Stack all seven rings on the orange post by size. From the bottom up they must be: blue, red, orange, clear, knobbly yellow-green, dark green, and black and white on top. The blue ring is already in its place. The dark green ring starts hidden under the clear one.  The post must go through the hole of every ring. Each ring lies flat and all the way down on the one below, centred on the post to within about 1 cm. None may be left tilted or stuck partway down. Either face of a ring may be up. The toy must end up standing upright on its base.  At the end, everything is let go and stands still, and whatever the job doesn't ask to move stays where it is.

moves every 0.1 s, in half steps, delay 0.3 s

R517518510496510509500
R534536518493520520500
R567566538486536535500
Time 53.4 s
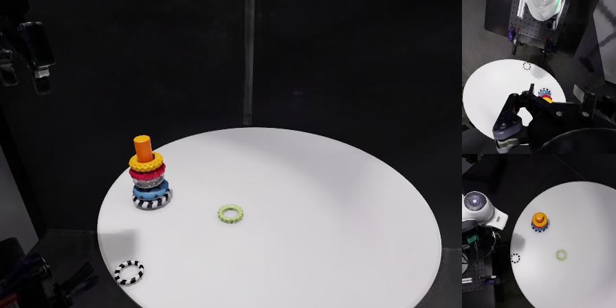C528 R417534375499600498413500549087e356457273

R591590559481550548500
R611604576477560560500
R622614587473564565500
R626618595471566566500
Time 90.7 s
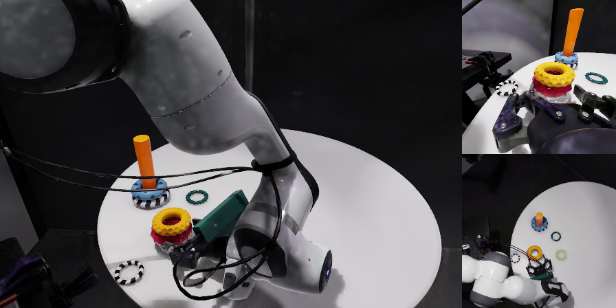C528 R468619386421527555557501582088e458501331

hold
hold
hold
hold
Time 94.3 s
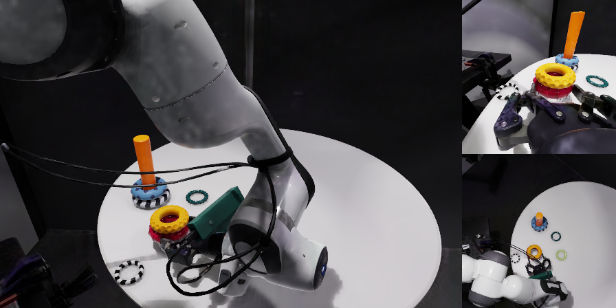C528 R466616386421527556558499582083e456497331

R446334592493472502490
R445340586493472502490
R445350579493470502490
R451356575494468505490
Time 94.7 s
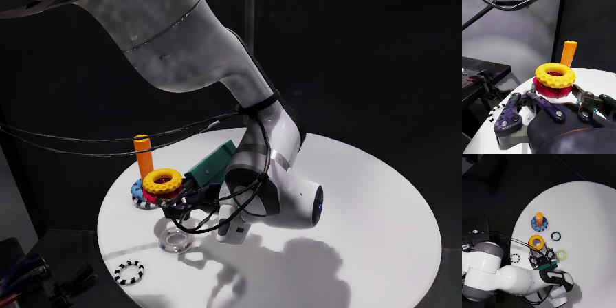C528 R463598396418527550552497586082e450486333

R452402584492470504490
R456448592493472502490
R465498579493476502490
R476526565494480505490
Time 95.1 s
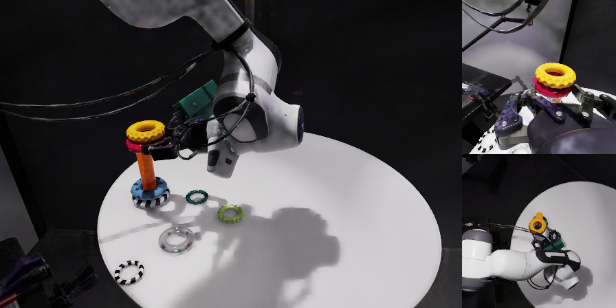C528 R453574413412527539540497592082e440475337

R495544539494486505490
R514552521494492505490
R524544508493496502490
R526534502494496501490
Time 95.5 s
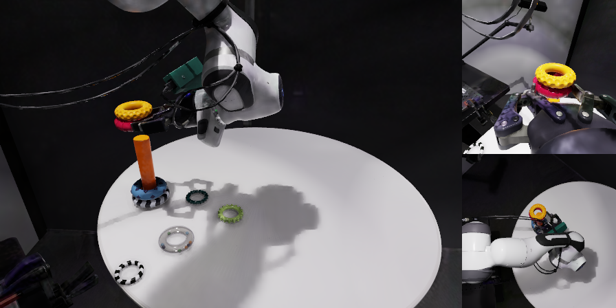C528 R443567427408528528529497596082e436476343

R524520501496496499490
R523510500496496499490
R521508498496496499490
R520508497496494499490
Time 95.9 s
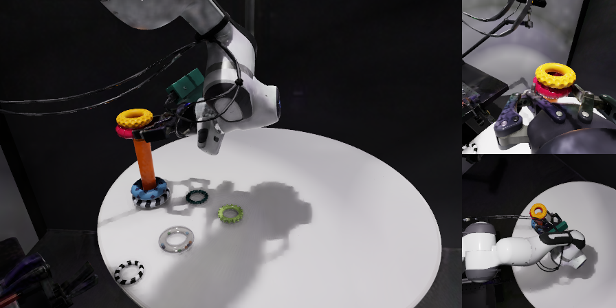C528 R443573429408526528528498596082e438480346

R520508497496494499490
R520508497496494499490
R517504500
R513500502
R507496500
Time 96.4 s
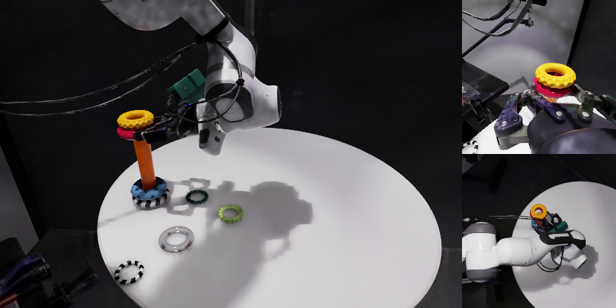C528 R444574429408528527527499596082e439481346

R503494500
R501494498
R498494499
R497496498
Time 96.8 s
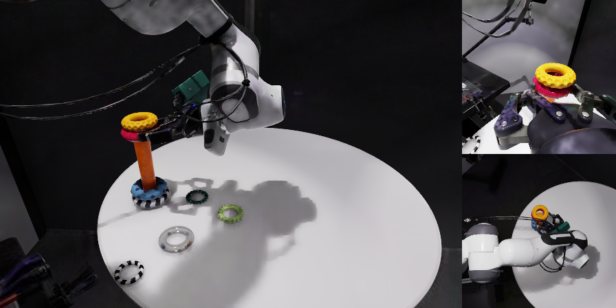C528 R446575429407528525526500597082e440483347

R496498499
hold
hold
hold
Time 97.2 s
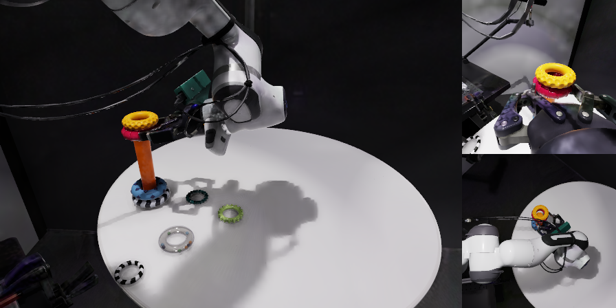C528 R446574429407527525526500597082e441484347

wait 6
R502510494
R506522492
R506534495
R508544496
R509564502
R509580502
R509598504
R509610504
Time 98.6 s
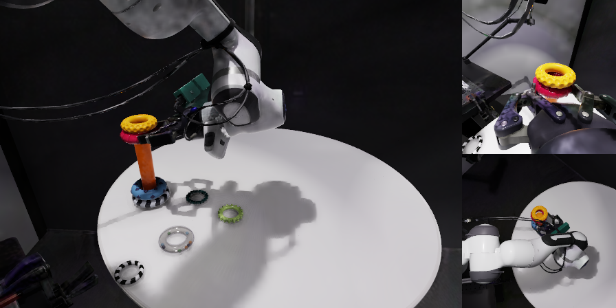C528 R445576428407527524525502597082e441485347

R511616506506500499490
R511618508507500498490
R513612510507498498490
R513604510505498496490
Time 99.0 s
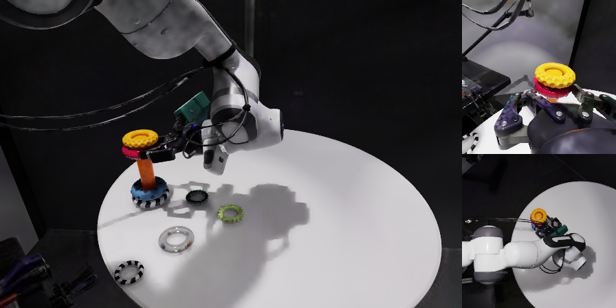C528 R445588427407527525527503596082e444490348

R512584511505498496490
R512570511506498495490
R510552510506496495490
R510542510505496494490
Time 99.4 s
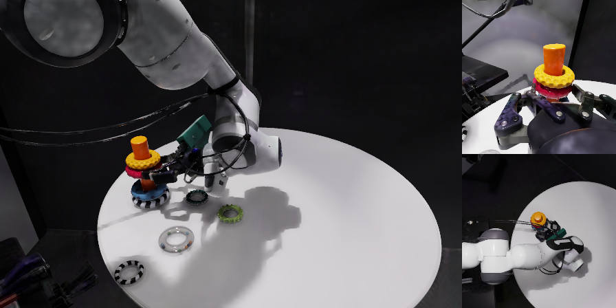C528 R445602427407526526527503596082e447499350

R508532509505496494490
R507528508505496494490
R508526506504496495490
R506524505504498495490
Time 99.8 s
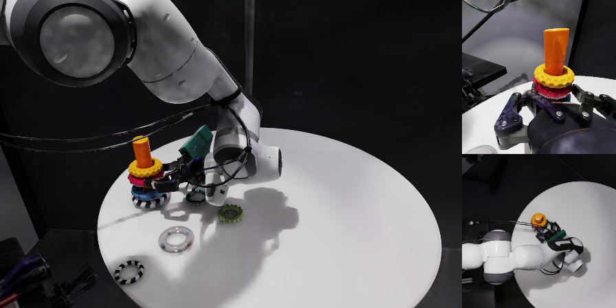C528 R445607427407525526528502596082e448504351

R506524505504498495490
R506524505504498495490
R505522504
R505518504
R503510502
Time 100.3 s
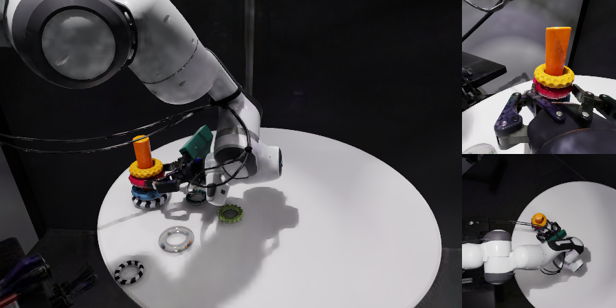C528 R446607427407526526527502596082e448505351

R502502501
hold
hold
hold
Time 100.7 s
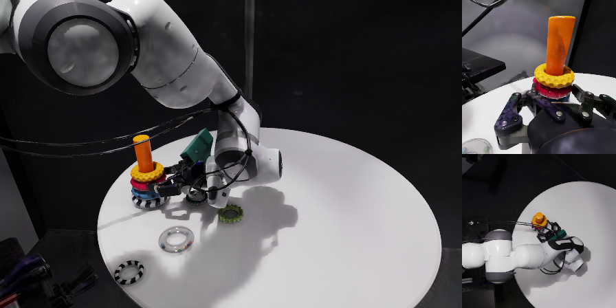C528 R446610428407527525526500597081e448507353

hold
R498498499500500500514
R498498499500500500507
R498498499500500500507
hold
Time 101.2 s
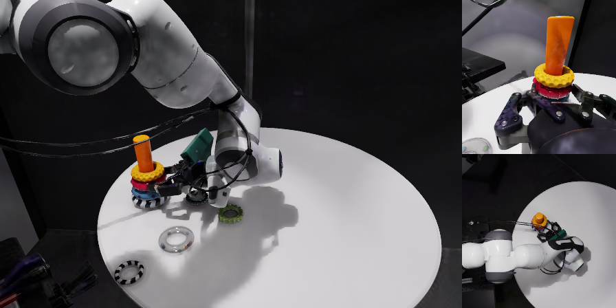C528 R446610428407527525526500597081e448507353

hold
hold
hold
hold
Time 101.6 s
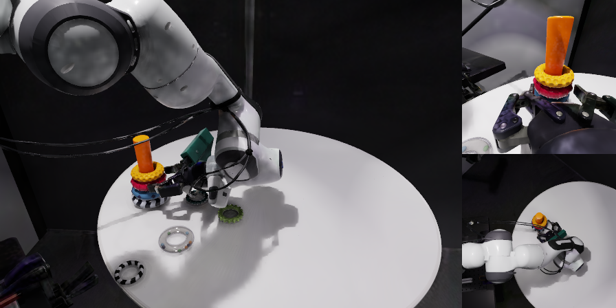C528 R446610428407527525526500597087e449507352

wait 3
R526496492
R552494484
R585490461500500497500
R607488441500500497500
R606494399497500490500
R597500368495500484500
R581516346494500478500
R566522339494500475500
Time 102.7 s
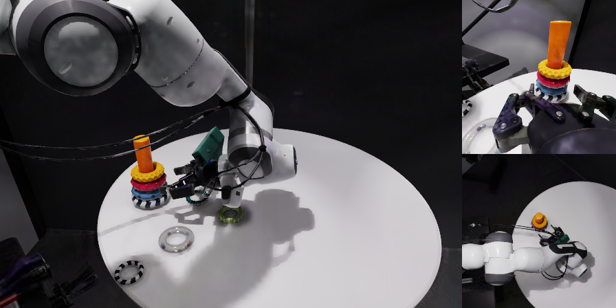C528 R454609424408531525526500597087e450507351

R549532352492502474500
R536544369492502471500
R501546413494502481500
R469544452496500489500
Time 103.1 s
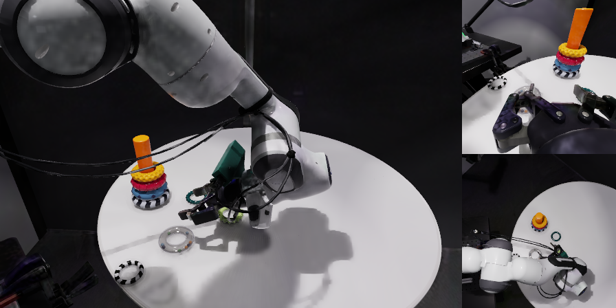C528 R471613399413543523525500597087e453503344

R455534483
R456528499
R468516506
R476508509
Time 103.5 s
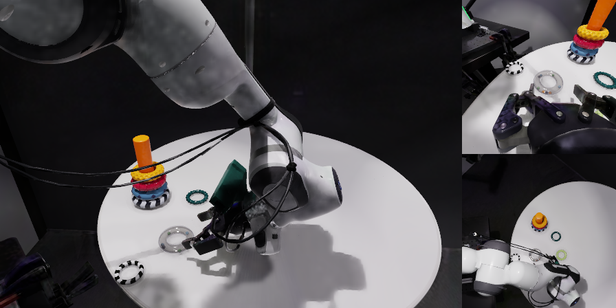C528 R474620385418552523527500596087e452498341

R487500508
R494498505
R498496503
R498496503
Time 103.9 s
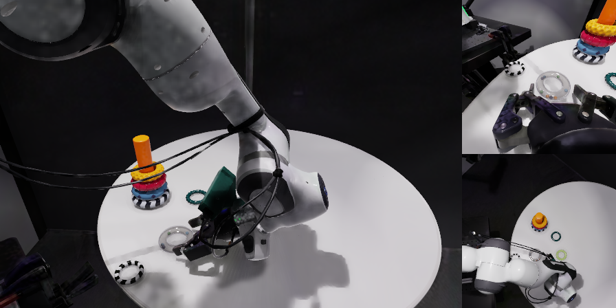C528 R469624385417552521525501597087e451497342

R498496503
R498496503
R498496503
R498496503
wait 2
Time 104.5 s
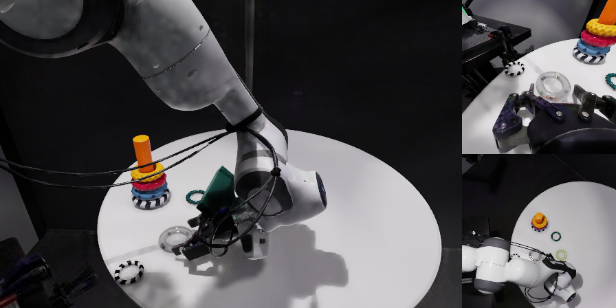C528 R468623386418553521525501597087e451497342

hold
hold
hold
hold
